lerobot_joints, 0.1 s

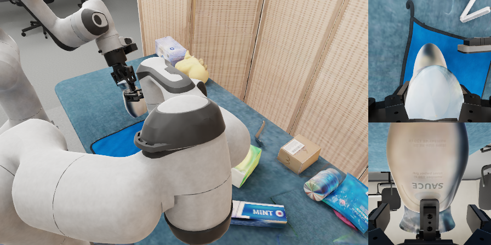R joints -49 75 74 -136 -5 156 44, 376 166 163, -33 87 -36, -94 -33 7, 85. L joints -2 -15 6 -163 -51 142 -18, 363 198 149, 12 -49 -86, 29 -81 51, 43. Camera 140 -627 698, 37 66 -65, 87 -49 0
{"right_j1.pos": -48.8, "right_j2.pos": 75.3, "right_j3.pos": 74.2, "right_j4.pos": -135.8, "right_j5.pos": -4.9, "right_j6.pos": 155.9, "right_j7.pos": 43.5, "right_grip.pos": 100, "left_j1.pos": -1.8, "left_j2.pos": -14.9, "left_j3.pos": 5.9, "left_j4.pos": -162.9, "left_j5.pos": -50.8, "left_j6.pos": 141.7, "left_j7.pos": -17.6, "left_grip.pos": 50}

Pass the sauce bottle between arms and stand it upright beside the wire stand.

{"right_j1.pos": -54.0, "right_j2.pos": 69.9, "right_j3.pos": 75.5, "right_j4.pos": -135.7, "right_j5.pos": -7.0, "right_j6.pos": 149.2, "right_j7.pos": 41.5, "right_grip.pos": 100, "left_j1.pos": -1.6, "left_j2.pos": -15.2, "left_j3.pos": 6.1, "left_j4.pos": -162.7, "left_j5.pos": -50.7, "left_j6.pos": 140.9, "left_j7.pos": -17.8, "left_grip.pos": 3}
